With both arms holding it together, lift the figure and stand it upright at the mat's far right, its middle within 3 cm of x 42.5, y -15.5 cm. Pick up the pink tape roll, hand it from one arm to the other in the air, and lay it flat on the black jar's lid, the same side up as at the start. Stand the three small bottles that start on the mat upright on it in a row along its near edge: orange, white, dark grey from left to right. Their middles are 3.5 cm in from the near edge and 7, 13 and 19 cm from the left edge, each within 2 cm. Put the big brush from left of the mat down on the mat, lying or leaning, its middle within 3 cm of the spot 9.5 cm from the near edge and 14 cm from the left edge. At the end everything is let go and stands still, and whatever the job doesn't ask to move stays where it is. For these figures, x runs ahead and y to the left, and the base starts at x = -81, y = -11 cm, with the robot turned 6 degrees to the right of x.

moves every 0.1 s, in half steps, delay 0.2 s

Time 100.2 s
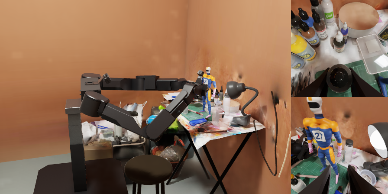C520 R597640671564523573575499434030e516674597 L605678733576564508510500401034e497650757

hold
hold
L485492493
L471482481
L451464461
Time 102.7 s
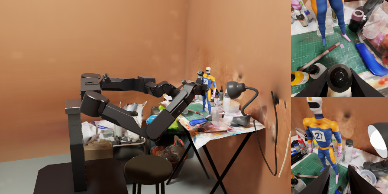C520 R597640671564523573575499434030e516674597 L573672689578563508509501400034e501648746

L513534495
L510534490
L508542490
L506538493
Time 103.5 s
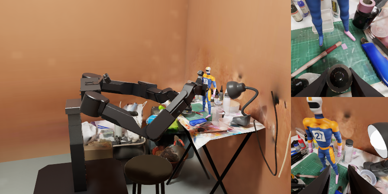C520 R597640671564523573575499434030e516674597 L578681690577563509511501401034e501657744

L498528489
L500524490
L500520490
L500514492
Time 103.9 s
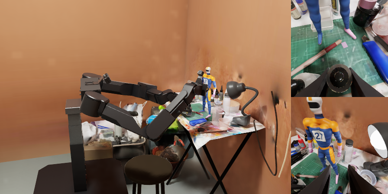C520 R597640671564523573575499434030e516674597 L578684690577563509511501401034e500659744

L500510492
L500508492
L500510492
L500510492
L499508494
L499506496
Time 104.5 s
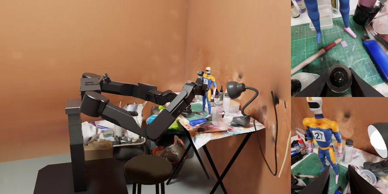C520 R597640671564523573575499434030e516674597 L578686690577564509511501401034e500660743

hold
hold
hold
hold
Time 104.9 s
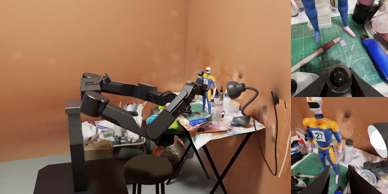C520 R597640671564523573575499434030e516674597 L578686689576564508510501401034e500660743

hold
L500502500500500500520
L500502500500500500520
L500502500500500500515
hold
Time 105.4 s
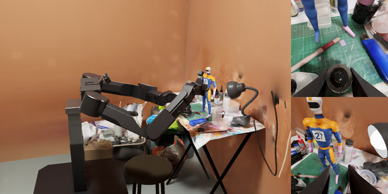C520 R597640671564523573575499434030e516674597 L578686689576564508510501401044e500660743

hold
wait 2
L488492499
L476480499
L458458495501506496500
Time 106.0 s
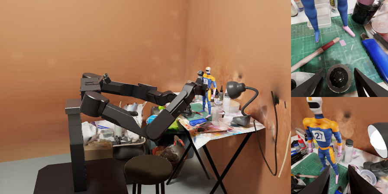C520 R597640671564523573575499434030e516674597 L578686689576564509511500401052e500659743

L445436490502510492500
L447430497503512488500
L452434496505516487500
L460456497504514491500
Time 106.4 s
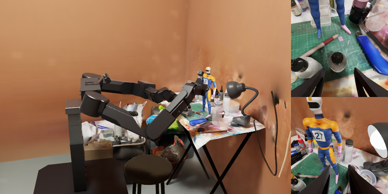C520 R597640671564523573575499434030e516674597 L569676687578562505508498400052e500655746

L471468502504510493500
L485486505503504497500
L492494507
L496498507
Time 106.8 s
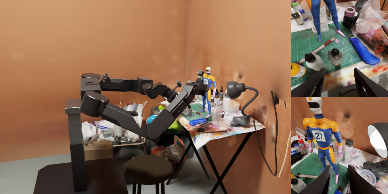C520 R597640671564523573575499434030e516674597 L564670686581559500502499400052e500650749

L496498507
L496498507e499504506
L498498508e498504508
L499504506
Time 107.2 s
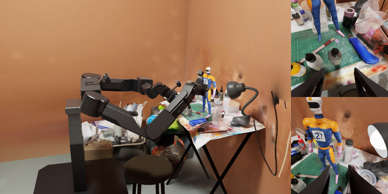C520 R597640671564523573575499434030e516674597 L563669686582558501502500400052e500650750

L499502504
hold
hold
hold
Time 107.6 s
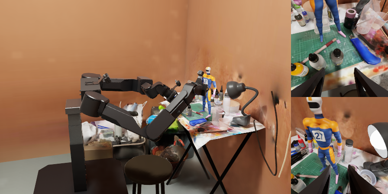C520 R597640671564523573575499434030e516674597 L563669687581558502502500400052e499650750

hold
hold
hold
hold
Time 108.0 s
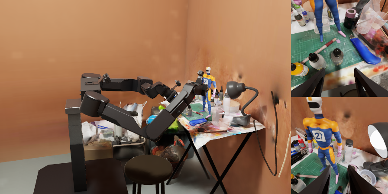C520 R597640671564523573575499434030e516674597 L563669687581558502502500400052e499650750

hold
hold
hold
hold
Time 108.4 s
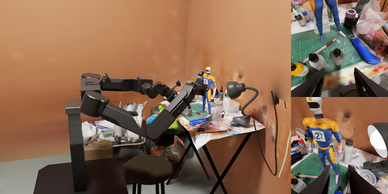C520 R597640671564523573575499434030e516674597 L563669687581558502502500400052e499650750

hold
hold
hold
hold
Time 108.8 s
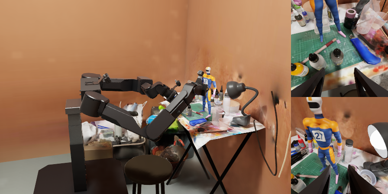C520 R597640671564523573575499434030e516674597 L563669687581558502502500400052e499650750

done
